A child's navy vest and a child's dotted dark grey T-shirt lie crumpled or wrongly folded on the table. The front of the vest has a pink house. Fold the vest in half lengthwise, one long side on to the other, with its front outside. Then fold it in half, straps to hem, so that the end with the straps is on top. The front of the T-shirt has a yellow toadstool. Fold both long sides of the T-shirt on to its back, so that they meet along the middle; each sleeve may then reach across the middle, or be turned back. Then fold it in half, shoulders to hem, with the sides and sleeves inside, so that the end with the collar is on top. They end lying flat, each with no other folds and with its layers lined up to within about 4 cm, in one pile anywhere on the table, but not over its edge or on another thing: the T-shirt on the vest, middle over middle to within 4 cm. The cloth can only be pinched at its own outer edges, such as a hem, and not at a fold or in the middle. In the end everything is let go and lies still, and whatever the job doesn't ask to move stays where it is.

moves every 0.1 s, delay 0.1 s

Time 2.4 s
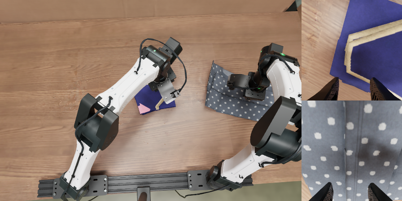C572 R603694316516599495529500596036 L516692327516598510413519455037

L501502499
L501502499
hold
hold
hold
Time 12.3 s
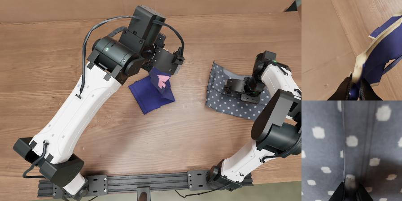C572 R604705316516599494529501596012 L508632336531572562461569439012

L505501498500504499490
L499487496502500497490
L498482495503500496490
L497482495503500496490
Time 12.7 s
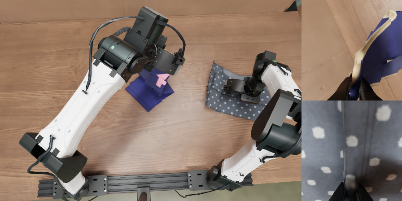C572 R604705316516599494529501596012 L509637337530575559458566438012

L498482495503500496490
L498482495503500496490
L498482495503500496490
L498483495503500496490
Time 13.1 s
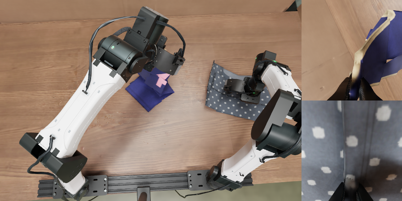C572 R604705316516599494529501596012 L509637337530575559458566438012

L498485495502500497490
L499491497
L501498499
L502501500
